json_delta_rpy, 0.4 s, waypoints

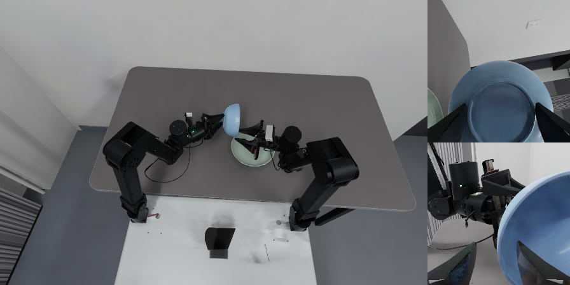R 279 -65 186, 17 98 3, 98 -17 -2, 37. L 345 7 188, 57 -82 6, -17 -4 99, 63. Camera -197 12 911, 52 2 -86, 6 -100 1

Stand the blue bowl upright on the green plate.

{"right": {"position": {"x": 6.9, "y": 12.2, "z": 0.2}, "rotation": {"roll": -0.5, "pitch": 0.1, "yaw": -1.2}, "grip": 0.00}, "left": {"position": {"x": -0.3, "y": -0.2, "z": 0.2}, "rotation": {"roll": 0.0, "pitch": 0.0, "yaw": -0.1}, "grip": 0.26}}
